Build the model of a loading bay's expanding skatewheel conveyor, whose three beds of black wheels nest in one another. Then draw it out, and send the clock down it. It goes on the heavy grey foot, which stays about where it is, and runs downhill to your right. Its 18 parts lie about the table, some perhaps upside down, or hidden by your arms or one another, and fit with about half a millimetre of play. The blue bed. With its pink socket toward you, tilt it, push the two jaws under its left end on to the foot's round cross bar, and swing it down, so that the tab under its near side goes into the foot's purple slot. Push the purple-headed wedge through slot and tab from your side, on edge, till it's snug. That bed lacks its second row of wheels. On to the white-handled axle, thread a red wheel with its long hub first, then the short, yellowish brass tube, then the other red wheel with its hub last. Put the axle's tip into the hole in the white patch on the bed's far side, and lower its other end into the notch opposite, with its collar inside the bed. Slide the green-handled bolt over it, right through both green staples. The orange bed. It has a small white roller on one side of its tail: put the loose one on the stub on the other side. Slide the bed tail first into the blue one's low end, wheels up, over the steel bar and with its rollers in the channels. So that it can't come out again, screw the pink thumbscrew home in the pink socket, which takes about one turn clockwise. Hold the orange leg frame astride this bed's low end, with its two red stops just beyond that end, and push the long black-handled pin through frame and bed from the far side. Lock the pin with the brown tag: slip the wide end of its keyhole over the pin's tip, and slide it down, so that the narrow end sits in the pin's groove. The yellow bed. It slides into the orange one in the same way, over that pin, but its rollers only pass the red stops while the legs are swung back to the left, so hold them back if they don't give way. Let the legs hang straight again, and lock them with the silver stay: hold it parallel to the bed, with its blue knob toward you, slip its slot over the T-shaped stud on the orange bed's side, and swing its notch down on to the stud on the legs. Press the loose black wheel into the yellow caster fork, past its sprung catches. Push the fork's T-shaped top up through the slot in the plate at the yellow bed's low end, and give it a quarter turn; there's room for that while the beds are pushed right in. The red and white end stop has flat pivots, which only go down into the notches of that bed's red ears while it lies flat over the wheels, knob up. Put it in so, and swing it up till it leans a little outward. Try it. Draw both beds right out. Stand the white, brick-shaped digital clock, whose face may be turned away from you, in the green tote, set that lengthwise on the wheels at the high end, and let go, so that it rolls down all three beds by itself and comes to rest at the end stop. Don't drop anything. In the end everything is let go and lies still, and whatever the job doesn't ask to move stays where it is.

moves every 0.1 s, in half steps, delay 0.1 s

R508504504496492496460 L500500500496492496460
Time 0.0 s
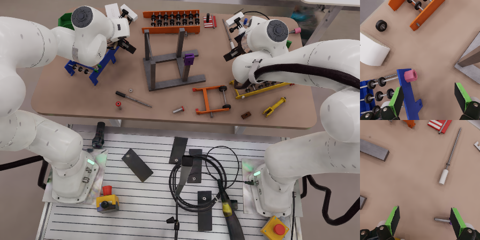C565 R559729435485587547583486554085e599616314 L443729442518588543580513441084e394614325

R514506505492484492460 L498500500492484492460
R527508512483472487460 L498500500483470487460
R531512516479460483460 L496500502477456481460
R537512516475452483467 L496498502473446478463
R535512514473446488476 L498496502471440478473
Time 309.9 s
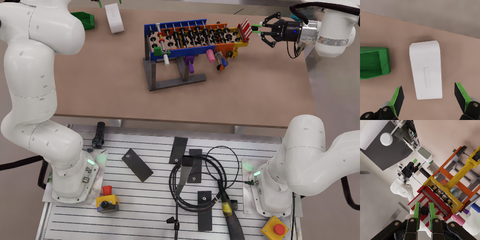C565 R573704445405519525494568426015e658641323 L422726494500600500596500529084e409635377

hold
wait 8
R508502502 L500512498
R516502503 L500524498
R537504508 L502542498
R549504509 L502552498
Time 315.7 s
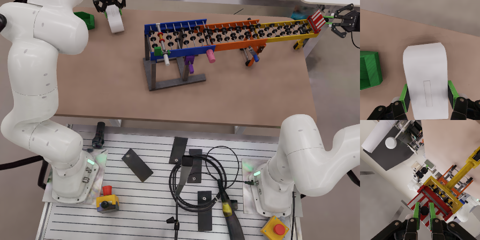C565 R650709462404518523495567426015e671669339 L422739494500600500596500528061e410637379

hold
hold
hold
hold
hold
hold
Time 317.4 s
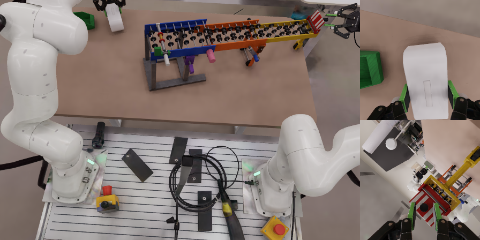C565 R654708461405519524495567426031e670666337 L422735494500600500596500530061e409636378

R496444468491492488500 L463446492500468500490
R464420458489490479488 L441454489500452500490
R441414447486488473488 L433458486500438500490
R416432437484484467473 L421464484502432500490
R406448437484482463482 L419464487502428498490
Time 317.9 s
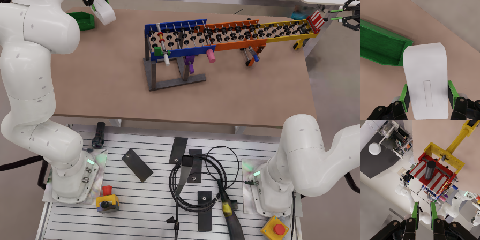C565 R646692451408537513513560421019e663652333 L408725492500600501574500567061e406632375

R394478438488482461482 L415468489500428498490
R392494438492482458491 L413472491500428500490
R397514444496484460500 L418484495500430500490
R403520451498484462500e402434466 L422496496500432500490
R411524455502484466500e422454460 L434510498498442500490
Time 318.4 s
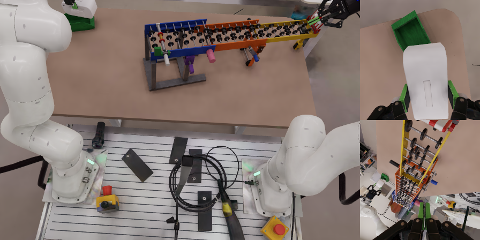C565 R619690436428569495546542421000e640628325 L385719490499600501515499599061e402630373

R415524457504486468500 L446516501498454500490
R413524455510486465500 L472512500500472498490
R407524453514484463500 L482508499500486500490
R397518448520480463500 L494500498502494500490
R395520444524478461500
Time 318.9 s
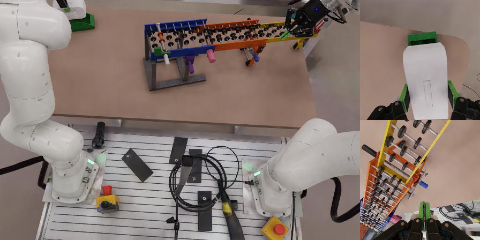C565 R595697425455589491569528433000e629622312 L374723490499600500484500599061e400632375

R391512442530478462500 L500496500
R389504442534478464500 L502494498
R395494442538476470500e498512432 L502494498
R395488442540472472500e494512436 L500494498
R393490442543470476500 L500494498
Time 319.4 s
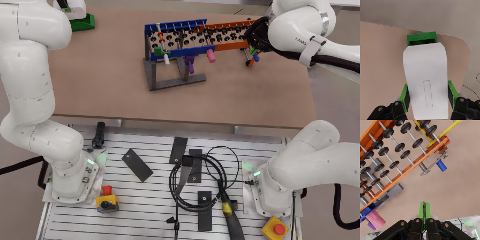C565 R565700410486598513590518460000e630624296 L375724490499600500484500599061e401632375

R393492444545470481500 L500494498
R389506448543468488500 L500494498
R389516452541468490500 L500494498
R392534464538468494500 L500496498
R396544472534470496500
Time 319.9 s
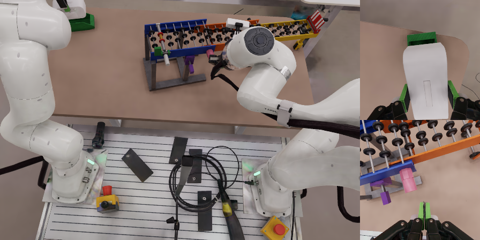C565 R536702396490588547599512497000e628626288 L374723490499600500484499599061e400632375

R413552483524476499500
R423550490520482499500
R444538499514486499500e428480506
R456532499512490499500
R474514501508494500500
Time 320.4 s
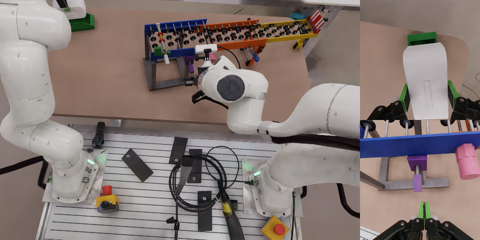C565 R516716392481579559598509519000e614620291 L374723490499600500484499599061e400631375

R480508499506496502500
R488498503
R494496504
R496494502
R496492502
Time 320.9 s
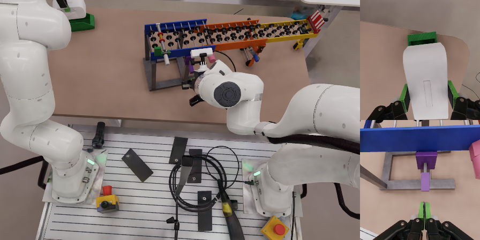C565 R513719391480577560597508522000e608619291 L374723490499600500484499599061e400631375

R496492502
R496492502
R496492502
R496492502
R498496500
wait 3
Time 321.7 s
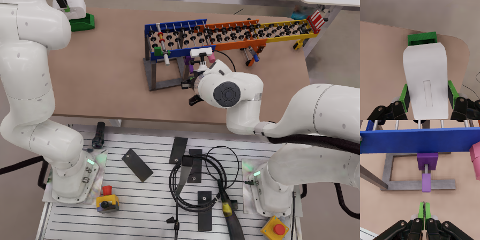C565 R513718392479577561597508522000e608619291 L374723490499600500484499599061e400631375

hold
R500492508 L502502500
R501486514 L502504498
R501488516 L502506498
R499498510 L500508498
R496502506 L500508498
R496502508 L502508498
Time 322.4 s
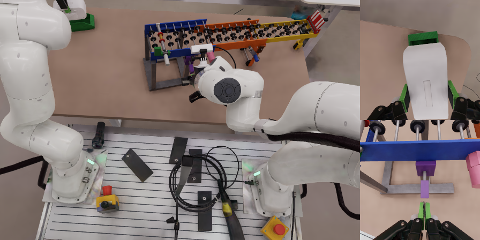C565 R513716394480576561597508522000e608619291 L375724489499600500484500599061e401631375

R497500510 L502506498
R496502508 L500504500
R496498508
R496498508
R497496510
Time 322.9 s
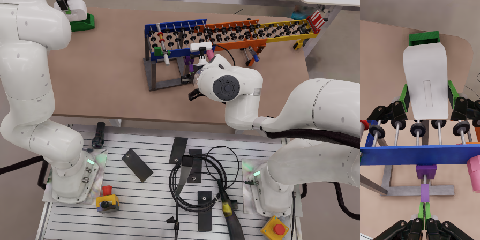C565 R513716396480576561597508522000e607619293 L375725489499600500484500599061e401631374

R497498510
R499496512
R499498512
R497498514
R497500512
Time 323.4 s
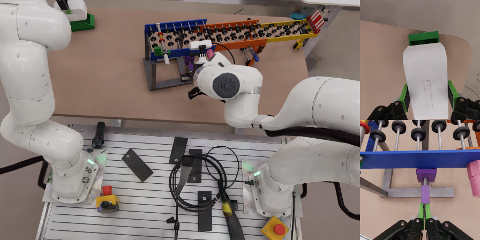C565 R512715397480576561597508522000e607619293 L375725489499600500484500599061e401631374

R499500512
R499498514
R499498512e499496516
R499498512e501496516
R500500506
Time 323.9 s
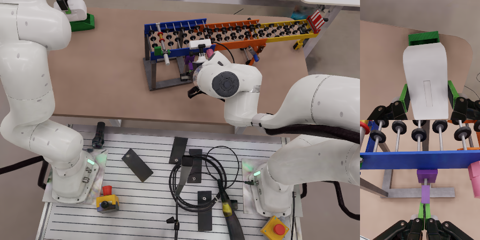C565 R512715398479577561597508522000e606618295 L375725489499600500484499599061e401631374

R502500502
R504504492
R505506484
R505506480
R503502482
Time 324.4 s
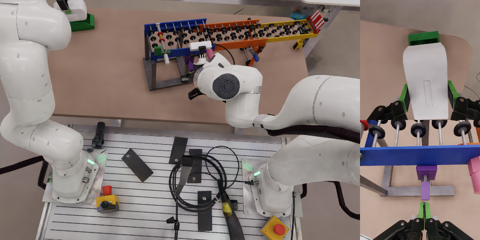C565 R513716396479577561597508522000e608618294 L375725489499600500484499599061e401631374

R502500492
R500500496
hold
hold
L500502500
hold
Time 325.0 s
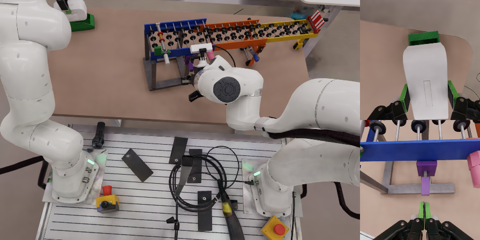C565 R513716395480576561597508522000e609619293 L375725489499600500484499599061e401631375

L500506500
L500508498
L500512498
L500514500
L500514500
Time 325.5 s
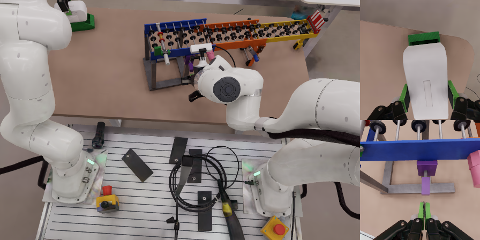C565 R513716394479577561597508522000e609619293 L375727489499600500484500599061e401631375

L500516500
L500510500
L500510500
L502512500
L502512500
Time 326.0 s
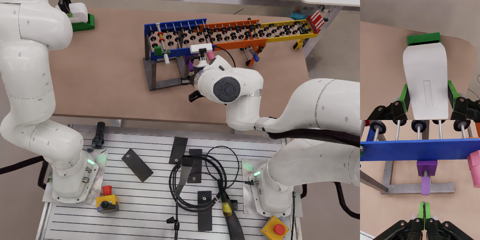C565 R513716394479577561597508522000e609619293 L375731489499600500484500599061e401632376

L502512502
L500512500
L500512500
L500512500
L502512500
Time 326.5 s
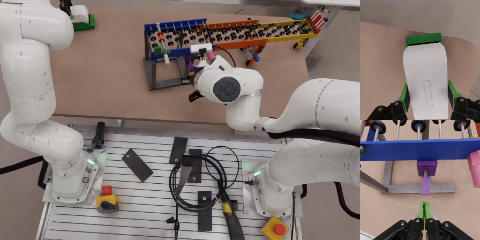C565 R513716394479577561597508522000e609619293 L375733489499600500484500599061e401633377

L502512500
L502514500
L500512500
L500510500
L500510500
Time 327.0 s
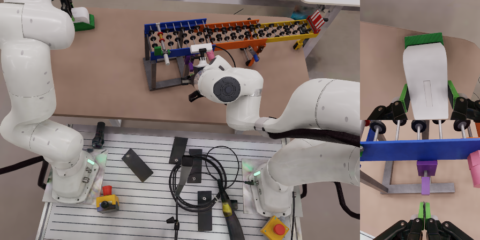C565 R513716394479577561597508522000e609619293 L375737489499600500484500599061e402634378

L502510500
L502508500
L502504500
L502504500
L502504500
L502504500
L500500500
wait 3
L500494500
L500488500
L500474500
